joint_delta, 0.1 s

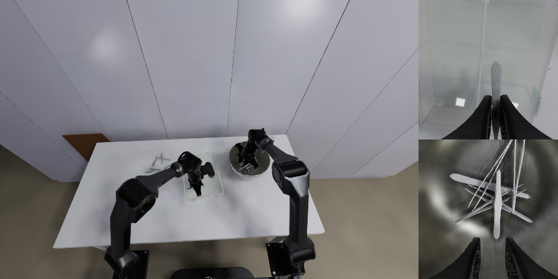R joints 10 124 -97 9 66 65, 422 -190 65, -4 17 -98, -86 -50 -6, 22. L joints -39 117 -82 0 60 36, 304 55 72, 0 3 -100, -97 -25 0, 6. Camera -85 -7 913, 62 -1 -78, -4 -100 -1

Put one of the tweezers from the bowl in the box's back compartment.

R496504506507495501499 L493512500489494547494
